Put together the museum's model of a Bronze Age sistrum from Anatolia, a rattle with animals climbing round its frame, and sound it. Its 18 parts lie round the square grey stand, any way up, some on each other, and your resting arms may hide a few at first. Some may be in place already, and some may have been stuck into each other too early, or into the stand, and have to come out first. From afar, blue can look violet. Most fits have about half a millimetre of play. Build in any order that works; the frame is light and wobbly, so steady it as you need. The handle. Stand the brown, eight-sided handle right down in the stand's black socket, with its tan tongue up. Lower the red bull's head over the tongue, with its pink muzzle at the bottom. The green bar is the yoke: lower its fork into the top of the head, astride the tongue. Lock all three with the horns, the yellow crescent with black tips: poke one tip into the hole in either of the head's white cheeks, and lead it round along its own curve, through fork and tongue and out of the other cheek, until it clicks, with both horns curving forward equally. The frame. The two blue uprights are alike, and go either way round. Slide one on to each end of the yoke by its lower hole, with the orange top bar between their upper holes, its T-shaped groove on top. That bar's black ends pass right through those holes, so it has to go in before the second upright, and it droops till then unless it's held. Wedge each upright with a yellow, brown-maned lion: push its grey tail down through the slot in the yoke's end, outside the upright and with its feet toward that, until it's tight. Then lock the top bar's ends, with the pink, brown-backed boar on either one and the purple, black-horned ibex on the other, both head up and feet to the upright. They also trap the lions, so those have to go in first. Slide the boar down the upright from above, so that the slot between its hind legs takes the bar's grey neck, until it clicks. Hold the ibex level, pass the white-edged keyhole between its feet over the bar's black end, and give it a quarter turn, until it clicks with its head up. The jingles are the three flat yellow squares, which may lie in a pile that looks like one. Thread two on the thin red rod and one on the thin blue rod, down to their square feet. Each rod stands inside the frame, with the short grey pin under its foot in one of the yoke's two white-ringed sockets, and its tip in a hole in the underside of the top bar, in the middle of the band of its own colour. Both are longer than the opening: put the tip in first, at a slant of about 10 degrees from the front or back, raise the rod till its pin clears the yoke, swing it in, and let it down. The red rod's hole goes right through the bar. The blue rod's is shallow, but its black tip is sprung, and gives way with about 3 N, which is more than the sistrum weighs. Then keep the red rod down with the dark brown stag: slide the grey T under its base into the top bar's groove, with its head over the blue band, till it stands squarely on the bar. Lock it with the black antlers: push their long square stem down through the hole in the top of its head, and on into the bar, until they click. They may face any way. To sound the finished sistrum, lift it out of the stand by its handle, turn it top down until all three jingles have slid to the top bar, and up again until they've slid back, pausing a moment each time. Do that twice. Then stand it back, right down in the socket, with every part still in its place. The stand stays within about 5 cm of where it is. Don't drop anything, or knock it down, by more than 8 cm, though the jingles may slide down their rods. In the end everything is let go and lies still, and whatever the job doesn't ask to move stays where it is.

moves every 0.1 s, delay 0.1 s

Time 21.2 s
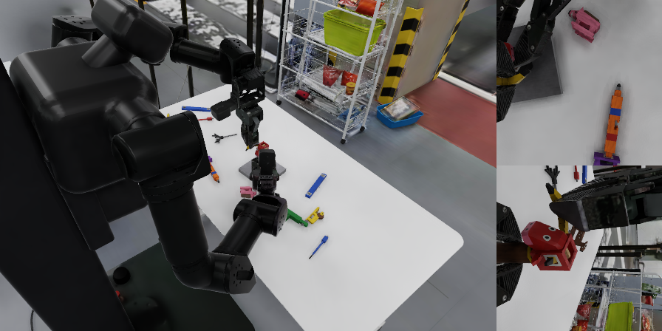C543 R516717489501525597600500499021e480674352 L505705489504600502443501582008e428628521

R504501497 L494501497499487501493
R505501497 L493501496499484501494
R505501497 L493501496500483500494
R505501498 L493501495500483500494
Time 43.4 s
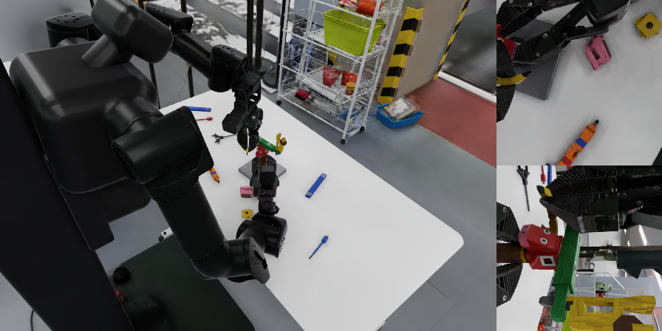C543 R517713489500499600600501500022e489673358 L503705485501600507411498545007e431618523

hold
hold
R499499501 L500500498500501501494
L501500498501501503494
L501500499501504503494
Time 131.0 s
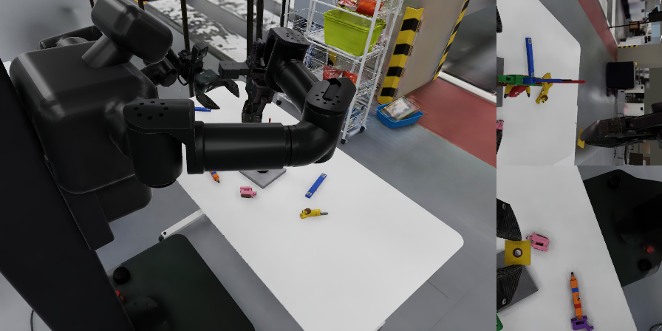C543 R503670468475597494477500597027e535607388 L492678510571529435433500426094e379666498

R525491554500532500490
R522496548501527500490
R514505529501517500490
R505510513501507500490
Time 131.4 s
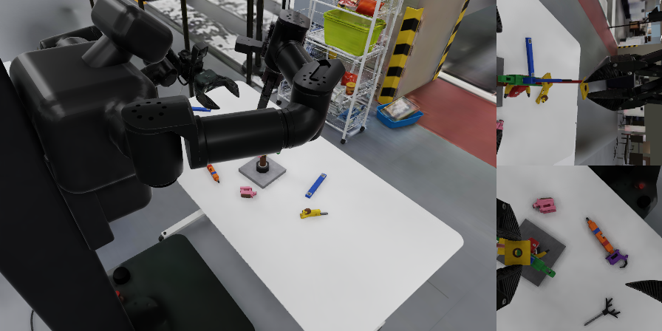C543 R512667489476597505520499598027e531604399 L492678510571529435433500426094e379666498

R502508504
R501503501e499496502
Re500495501
hold
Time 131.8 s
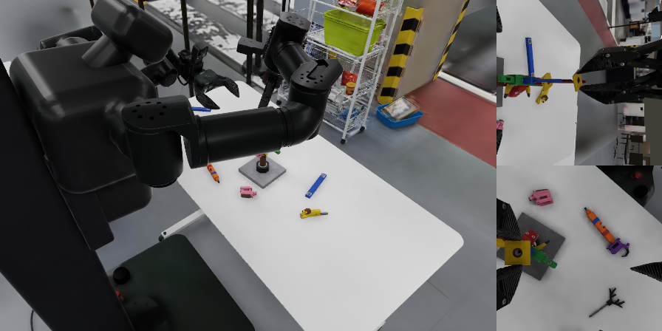C543 R513669491476597507524499597027e530605401 L492678510571529435433500426094e379666498

hold
hold
R499502500499499500490
R499504499498499500490
R499503499
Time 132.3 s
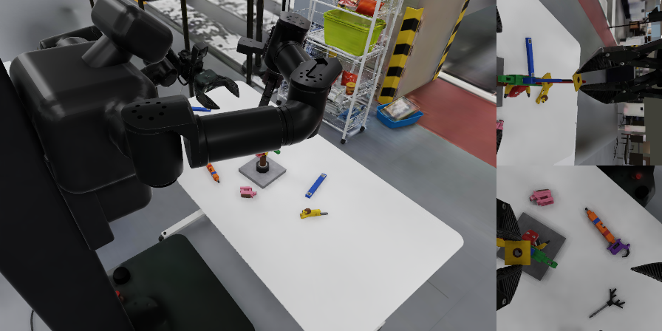C543 R513670491476597506524500597027e530604401 L492678510571529435433500426094e379666498

R500503500
R500504500
R500505499
R500505500
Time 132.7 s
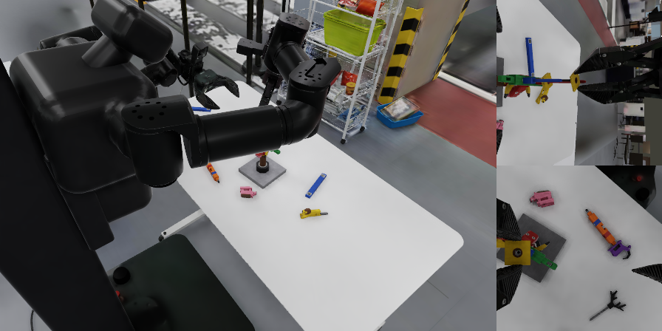C543 R513671491476597505524501597027e529605402 L492678510571529435433500426094e379666498

R500504500
R500505500
R500506500
R500504499
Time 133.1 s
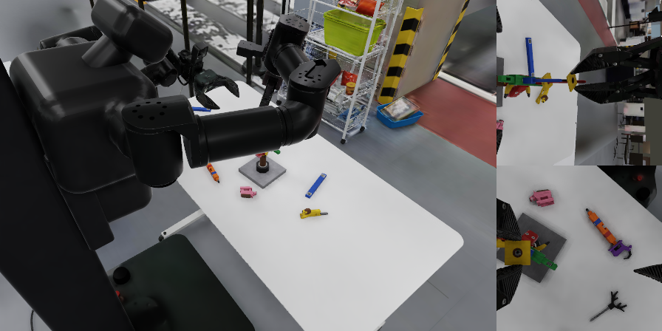C543 R513672491476597505524501597027e529605402 L492678510571529435433500426094e379666498

R500504500
R500505500
R500506500e500498500
R500504500e500496500
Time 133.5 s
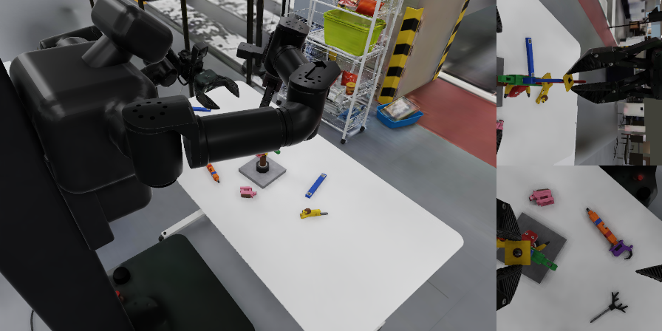C543 R513674491476597505523501597027e529606402 L492678510571529435433500426094e379666498

hold
hold
hold
hold
R500499500500499500514 L496501498503502497460
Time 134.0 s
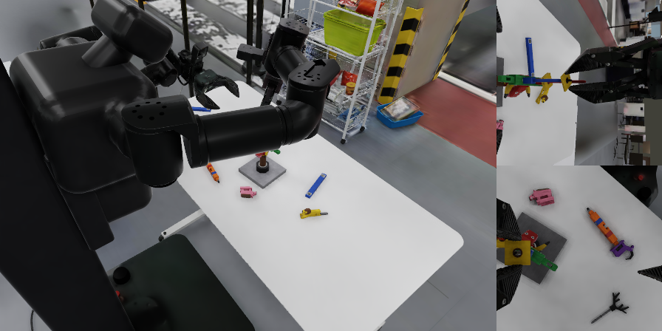C543 R513675491476597505524501597027e529605402 L492678510571529435432500426094e379666498

R500500500500499500512 L491502495507503494460
R500500500500500500510 L480505490514506489460
L471505485520509483460
L465508481523510480466
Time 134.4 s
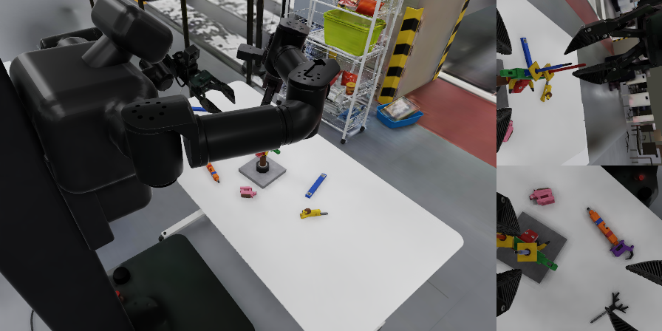C543 R513674491476597505523500597037e529605402 L486679507570530435429522433053e375666495

L462510480525510479477
R501494499 L461511481525510478488
R503488499 L461510481525510478500e481497489
R501479496 L464510483524509480500e483495494
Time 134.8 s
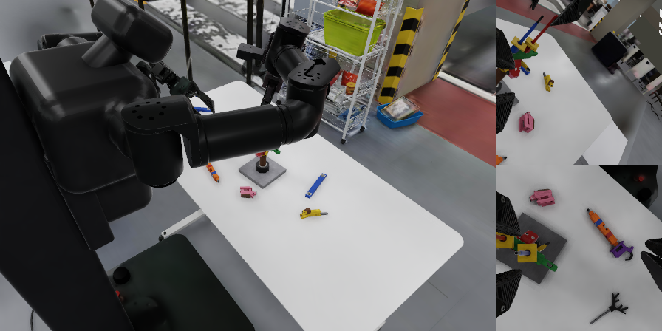C543 R513673490476597505523501597038e530604402 L471682498569531435435566462026e367668487

R498474494 L466510484522509482500
R482484486501500500496 L477506490515506487500
R467498478 L486505495509503492500
R453510470501501501500 L494502498505501497500
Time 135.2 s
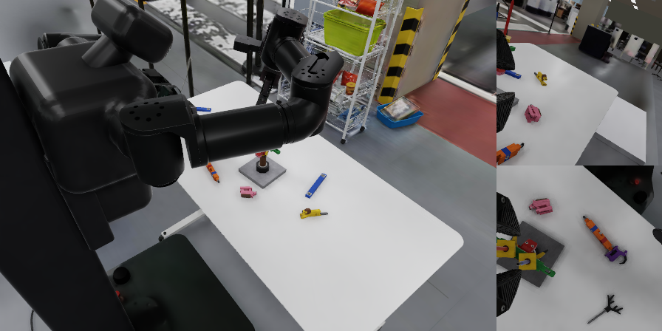C543 R507667485476597505524501597036e532602397 L458684492569532435452587491025e363667485

R447516468502502502500 Le496496504
R452530472505509506500 Le496496506
R459540478507516510500
R471553483509525514500e496576459
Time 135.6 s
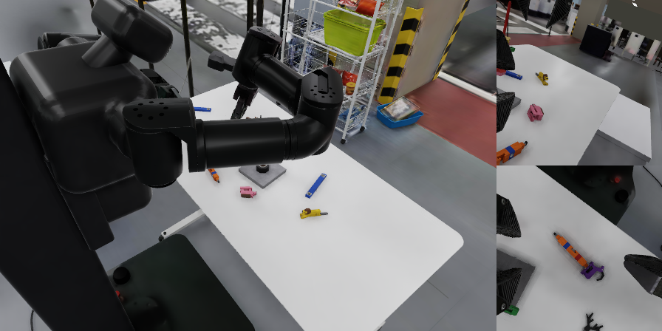C543 R490676476472595514535496594035e533611389 L458685492570532436452587491025e362666485

R478560490512530516500e483591447
R483566490512531517500
R484565491512530517500
R486559491510526515500
